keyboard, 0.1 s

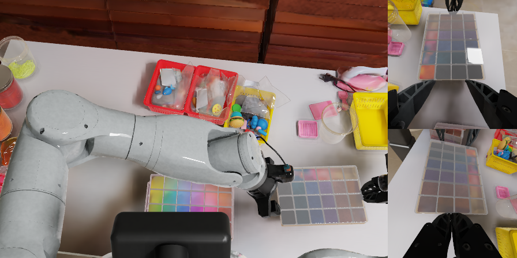R 397 992 354, -51 85 10, -3 -14 99, 0. L 188 988 353, 47 88 2, 3 0 -100, 64. Camera 1059, 0 88 47, 100 0 0

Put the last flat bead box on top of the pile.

R> a15 r15 s3 e1 L> a16 r14 w1 e1 l1 x1
